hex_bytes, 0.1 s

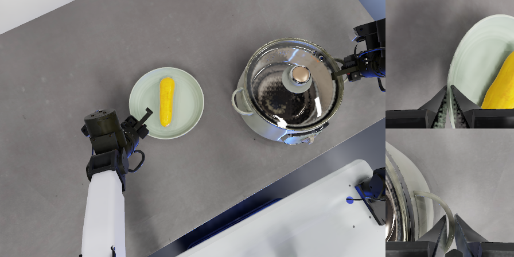R 382 697 320, -11 93 35, 96 0 30, 8. L -141 742 183, 11 83 54, 67 -47 58, 3. Camera 809, 0 97 23, 100 0 0

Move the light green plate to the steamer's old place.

800800800800800800FFF7DB78D7D97F880380CFFF
